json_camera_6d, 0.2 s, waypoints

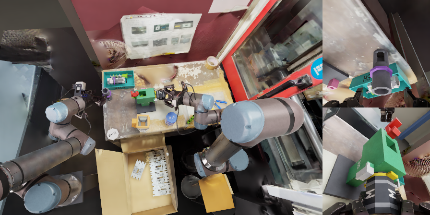R -2 -82 948, -80 -18 57, -7 -92 -39, 51. L -363 -80 902, 24 -35 91, -89 -44 7, 70. Camera 982, 10 -34 -94
{"right": {"position": [-0.002, -0.082, 0.948], "rotation": [-0.592, 0.349, -0.727, -0.065, -0.919, -0.388], "gripper": 0.051}, "left": {"position": [-0.363, -0.080, 0.902], "rotation": [-0.379, 0.827, 0.415, -0.894, -0.443, 0.065], "gripper": 0.070}}

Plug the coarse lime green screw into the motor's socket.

{"right": {"position": [-0.008, -0.081, 0.947], "rotation": [-0.590, 0.349, -0.728, -0.064, -0.919, -0.389], "gripper": 0.010}, "left": {"position": [-0.363, -0.080, 0.902], "rotation": [-0.380, 0.826, 0.415, -0.894, -0.443, 0.064], "gripper": 0.070}}
